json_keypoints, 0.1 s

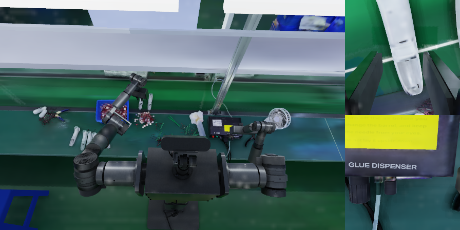R 376 -418 113, 30 0 -95, -2 -100 -1, 80. L 669 294 61, 9 -1 -100, -28 -96 -1, 27. Camera -174 49 1324, 49 -1 -87, 1 -100 2
{"right": {"points": [339.1, -418.4, 227.4, 376.8, -368.0, 113.6, 374.4, -468.0, 112.5]}, "left": {"points": [657.3, 295.8, 180.8, 661.9, 271.5, 61.0, 675.1, 317.0, 61.7]}}

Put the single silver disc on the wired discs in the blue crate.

{"right": {"points": [340.6, -415.4, 227.3, 378.4, -365.0, 113.6, 376.0, -465.0, 112.5]}, "left": {"points": [640.5, 305.2, 190.7, 636.0, 283.3, 70.5, 661.5, 322.0, 71.5]}}
